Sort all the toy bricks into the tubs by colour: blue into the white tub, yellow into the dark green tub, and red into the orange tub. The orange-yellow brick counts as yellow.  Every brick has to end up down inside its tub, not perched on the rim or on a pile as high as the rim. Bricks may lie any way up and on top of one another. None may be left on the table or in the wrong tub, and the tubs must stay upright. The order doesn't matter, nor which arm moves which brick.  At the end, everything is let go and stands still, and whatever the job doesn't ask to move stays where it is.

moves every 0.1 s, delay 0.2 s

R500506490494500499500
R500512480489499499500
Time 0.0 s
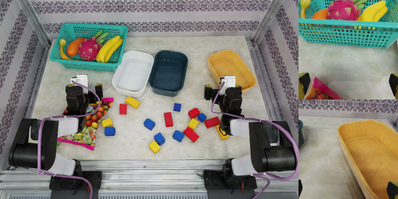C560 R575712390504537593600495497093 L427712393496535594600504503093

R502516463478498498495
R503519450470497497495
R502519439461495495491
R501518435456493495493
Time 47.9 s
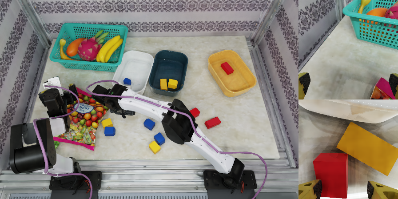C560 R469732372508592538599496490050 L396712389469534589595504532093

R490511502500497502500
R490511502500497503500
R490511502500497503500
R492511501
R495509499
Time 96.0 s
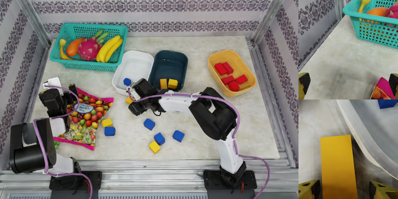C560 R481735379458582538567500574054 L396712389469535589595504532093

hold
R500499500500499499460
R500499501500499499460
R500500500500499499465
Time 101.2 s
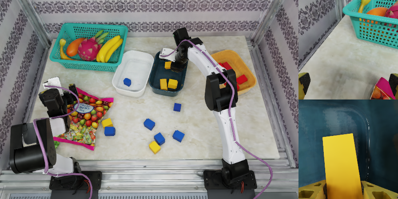C560 R528727430485592535525469592033 L396712389469535589595504532093

R498497511504500501523
R498497511504500501520
R498496511504500501500
R498496510504500501500
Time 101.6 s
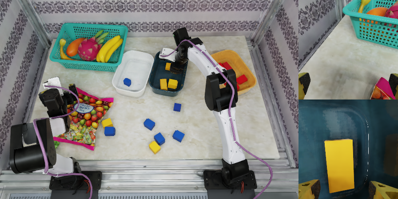C560 R528727430485592536525469592054 L396712389469535589595504532093

R499494508504500501500
R500495505
R500496503
R501497501
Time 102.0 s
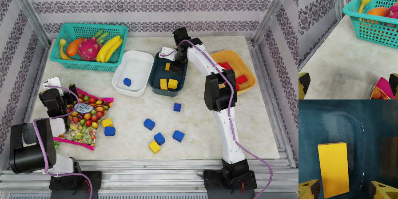C560 R528727432484591538525467591054 L396712389469535589595504532093

R501498500
R501498500
R501498500
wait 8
R500482496501500500500
R500465492502500501500
R497455478502499500500
R493446464502498499500
R490447440500493495500
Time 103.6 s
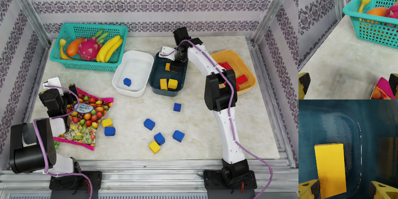C560 R528726433484591539525466591054 L396712389469535589595504532093

R486458422497489491500
R482476405492483487500
R483490397489479484500
R486499394486475483507
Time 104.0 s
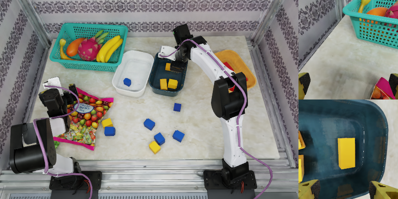C560 R525710418484590541518462591054 L396712389469535589595504532093

R489501394485473482507
R489501395485472483507
R490503395484472483500
R489504394484472486505
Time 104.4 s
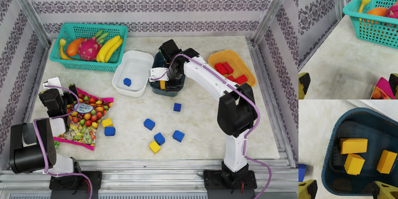C560 R516708389488595528488471595061 L396712389469535589595504532093

R489506394483473487500
R490508396484476489505
R490509400485479491500
R490514410488484494500
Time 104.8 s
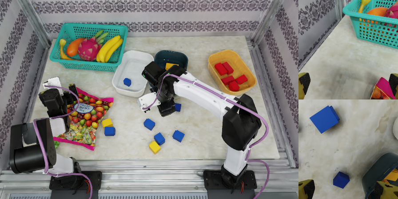C560 R506708360492599515457483589067 L396712389469535589595504532093

R489517419490488496500
R497522438491493496500
R500524454493496497500
R508525475494501495500
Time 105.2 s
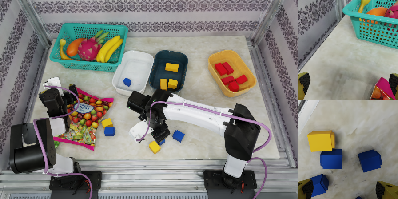C560 R499712334496600506437493577069 L396712389469535589595504532093

R512524489495503493500
R511518494495504494500
R511516493495503494500
R512515491495503494500
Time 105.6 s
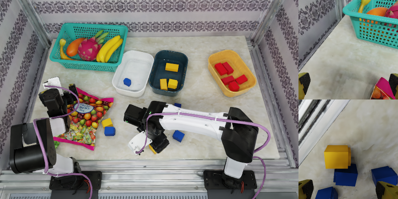C560 R498717328497600504435496575069 L396712389469535589595504532093

R512513491496503494500
R512513491496503494500
R512512491496502494500
R511510492496502495500
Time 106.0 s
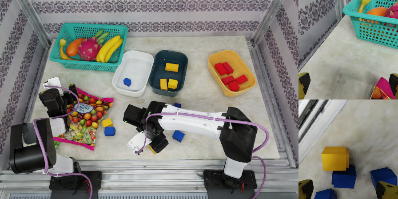C560 R498718328498600504435496576069 L396712389469535589595504532093

R507507493497501496500
R505503495497500498500
R503501496
R503500497
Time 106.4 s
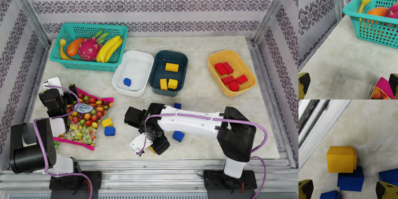C560 R500721327501600502437499577069 L396712389469535589595504532093

R503500497
R503500498
R504500498
R503500499
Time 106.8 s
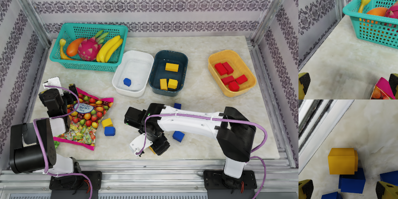C560 R500721326501600500437500577069 L396712389469535589595504532093

R502500499
hold
hold
hold
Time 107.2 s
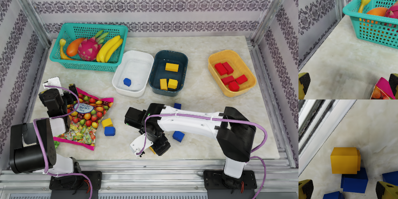C560 R501721326502600500437501577069 L396712389469535589595504532093

hold
R496505502501499502500
R492511503502499503500
R491520504502499504500
R487525506503499505500
R488527506503499505500
R488525506503499505500
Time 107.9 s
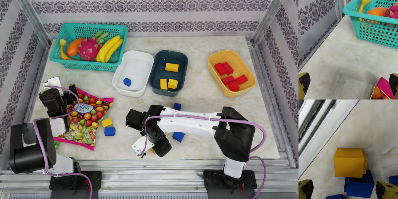C560 R502725325504600499437504577069 L396712389469535589595504532093

R490519506502499505500
R491514505502499504500
R489508505502499504500
R489504505502499505500
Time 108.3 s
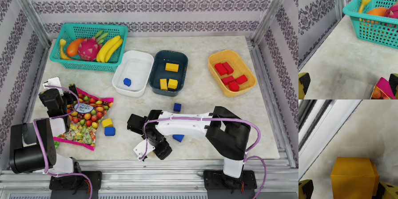C560 R503733325506600498437505577069 L396712389469535589595504532093

R489502505502500505500
R489501505502500505500
R489500504502499505500
R490500504502500504500
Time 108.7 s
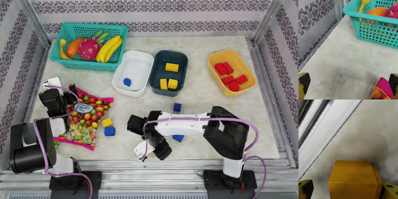C560 R503734325506600498436505577069 L396712389469535589595504532093

R491500504502500504500
R494500503502500503500
R496500502
hold
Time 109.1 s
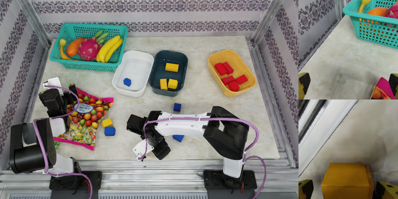C560 R501734326503600499436503577069 L396712389469535589595504532093

hold
hold
hold
R501500500500500499460
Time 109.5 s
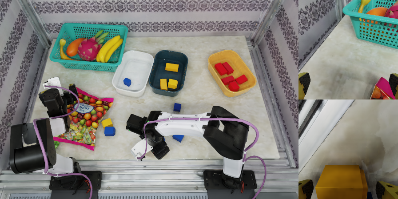C560 R500735326502600500436501577069 L396712389469535589595504532093

R501499501500500499460
R501499501500500499460
R501499500500500499460
R501499500500500499460
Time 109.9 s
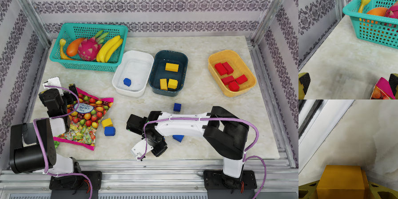C560 R501735326502600500436501577042 L396712389469535589595504532093

R501499500500500499460
R504487500
R506474499
R511456501500502498490
R513439505501504499490
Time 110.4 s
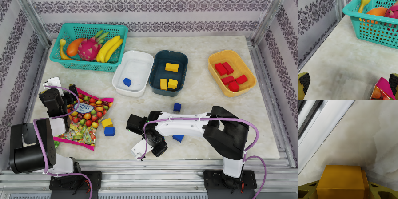C560 R501735326503600500436502577042 L396712389469535589595504532093

R514426516504508501490
R518421525506513501490
R519430541508519503490
R520440552509523505490
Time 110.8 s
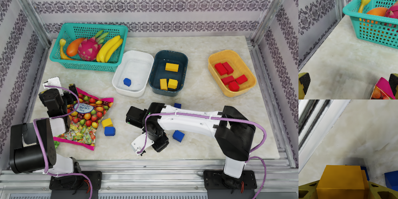C560 R502720328502600500439501579042 L396712389469535589595504532093

R523460567509529505490
R524475576508534505490
R524487585509538507490
R523497589509540509490
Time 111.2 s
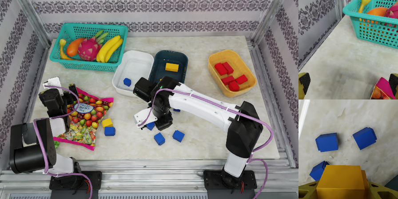C560 R506704347496600508461491591042 L396712389469535589595504532093

R520504589508540512490
R515503592510539515490
R513505593511537517490
R514508593511534516490
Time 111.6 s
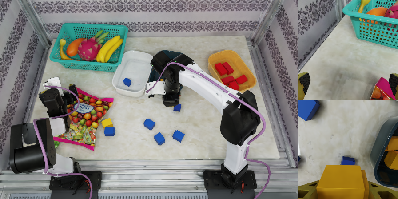C560 R517706373496599513501487599042 L396712389469535589595504532093

R513513590510528515490
R511517588509523514490
R506522575508516511490
R503524563508511509490
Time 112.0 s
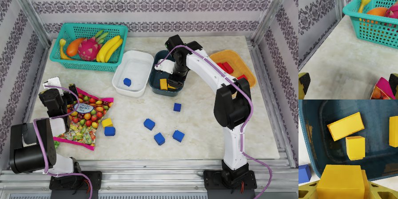C560 R527712399494598521536483592042 L396712389469535589595504532093

R498521543506506507490
R495517531506504506490
R489510518505501505490
R485507510504500505490
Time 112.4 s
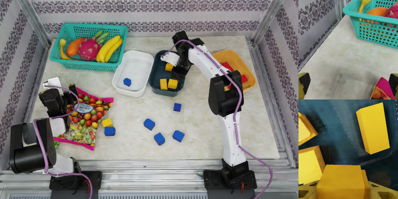C560 R532724414493597523547483587042 L396712389469535589595504532093

R486503508503500504490
R489504507503500504490
R489503506502500504490
R490502507503501504490
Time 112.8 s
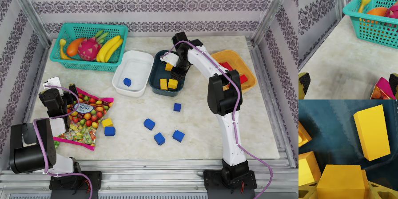C560 R531726416493597523547483586042 L396712389469535589595504532093

R490502507503501503519
R490502506503501503519
R492503505502500503517
R494502504
